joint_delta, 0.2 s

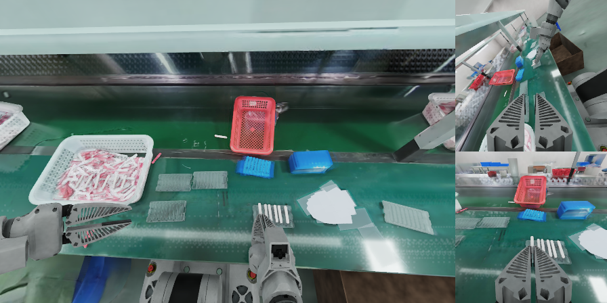R joints -101 -7 5 -147 9 -68 0, 450 -239 34, 74 5 -67, 6 -100 0, 6. L joints 100 66 -14 -126 -12 -5 -47, 417 112 165, 37 -75 -55, -83 0 -56, 26. Camera 332 -165 611, 53 6 -85, 5 -100 -4

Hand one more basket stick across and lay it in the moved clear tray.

R497500497504498508498494 L500500500500500500500501
